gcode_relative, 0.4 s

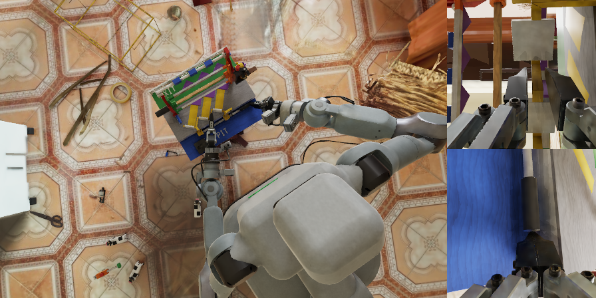R 371 -145 309, 63 48 -61, 71 -4 70, 0. L 409 22 367, 83 -56 1, 1 0 -100, 16. Camera 223 91 1533, 4 -3 -100, -56 -83 0

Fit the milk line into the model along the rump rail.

T1 G91 G1 X0.4 Y8.5 Z0.5
